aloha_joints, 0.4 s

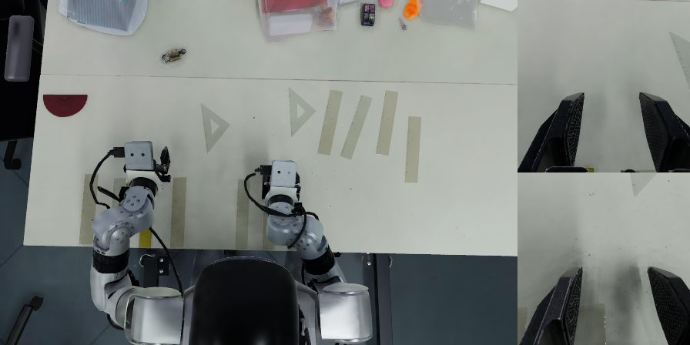R joints -11 -3 24 -38 56 63 -72, 252 -71 25, 71 -7 -70, -8 -100 2, 48. L joints -10 40 16 -35 -81 69 46, 293 201 68, 77 -2 -63, -2 -100 0, 41. Camera 135 -2 857, 14 -2 -99, -2 -100 2
[-0.182, 0.693, 0.282, -0.614, -1.415, 1.211, 0.798, 0.49, -0.195, -0.054, 0.416, -0.669, 0.973, 1.103, -1.254, 0.57]

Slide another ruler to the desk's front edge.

[-0.182, 0.693, 0.282, -0.614, -1.415, 1.211, 0.798, 0.50, -0.351, -0.148, 0.170, -0.550, 1.066, 1.129, -1.141, 0.57]
